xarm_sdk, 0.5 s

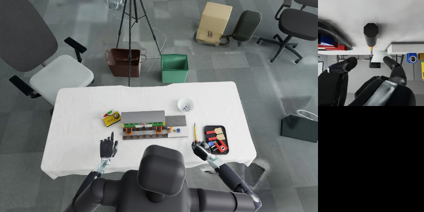R 334 -258 51, 88 8 -47, -8 100 0, 48, tips 17 7 127, 21 83 148, 6 39 86, -11 34 83, -29 33 81. L 296 264 161, 83 13 -55, 52 20 83, 56, tips -35 -3 127, -37 80 145, -11 34 85, 6 36 82, 22 39 80. Camera -10 -12 1197, 46 2 -89, 7 -100 2
right.set_servo_cartesian([333.5, -258.5, 50.8, 179.7, 62.0, -175.4])
right.set_gripper_position(408)
right.move_thumb(17.5, 6.6, 126.8)
right.move_index(21.3, 82.8, 147.6)
right.move_middle(5.8, 38.5, 86.4)
right.move_ring(-11.3, 34.4, 82.8)
right.move_little(-28.5, 32.6, 80.7)
left.set_servo_cartesian([295.9, 263.7, 161.5, 123.4, 5.6, 102.7])
left.set_gripper_position(490)
left.move_thumb(-35.3, -3.3, 127.2)
left.move_index(-36.7, 80.2, 144.6)
left.move_middle(-11.5, 34.3, 84.6)
left.move_ring(6.1, 36.2, 82.5)
left.move_little(22.0, 38.5, 79.6)

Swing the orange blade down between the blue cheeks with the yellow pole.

right.set_servo_cartesian([338.7, -257.9, 26.1, 179.6, 62.0, -175.6])
right.set_gripper_position(390)
right.move_thumb(17.5, 6.4, 126.7)
right.move_index(21.3, 83.0, 147.6)
left.set_servo_cartesian([296.0, 263.6, 161.5, 123.4, 5.6, 102.6])
left.set_gripper_position(525)
left.move_thumb(-35.3, -3.0, 127.2)
left.move_index(-36.4, 79.5, 144.7)
left.move_ring(6.1, 36.2, 82.3)
